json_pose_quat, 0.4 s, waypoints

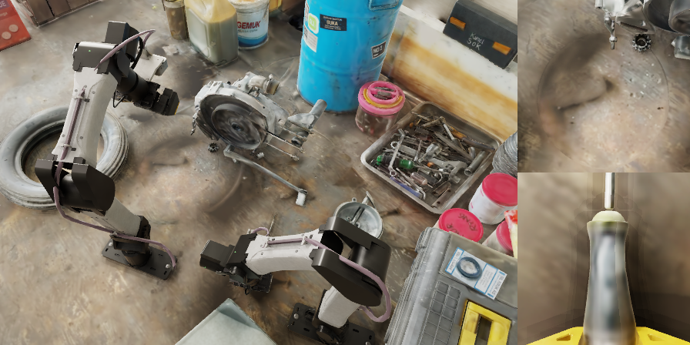R 55 -47 25, 31 1 -95, 11 -99 3, 20. L 278 312 312, 48 0 -88, -1 -100 0, 94. Camera -291 -192 983, 55 21 -80, 36 -93 0
{"right": {"position": [0.055, -0.047, 0.025], "rotation": [0.005, 0.986, 0.059, 0.159], "gripper": 0.020}, "left": {"position": [0.278, 0.312, 0.312], "rotation": [0.001, -0.969, 0.003, -0.245], "gripper": 0.094}}

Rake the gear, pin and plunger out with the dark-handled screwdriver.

{"right": {"position": [0.123, -0.056, 0.046], "rotation": [-0.032, 0.960, 0.217, 0.173], "gripper": 0.000}}
